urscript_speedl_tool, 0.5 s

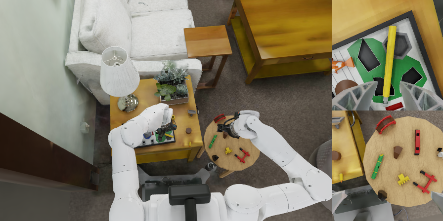R 330 1117 358, 4 98 20, 98 0 -17, 108. L -29 1356 451, 0 100 1, -24 1 -97, 27. Camera 1433, -1 92 40, 100 1 0

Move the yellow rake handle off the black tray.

speedl(in_tool([0.000, 0.000, 0.000, 0.00, 0.00, 0.00]), a=5) # right
rq_move(1) # right
speedl(in_tool([0.004, -0.002, 0.010, 0.00, -0.01, 0.12]), a=5) # left
rq_move(191) # left
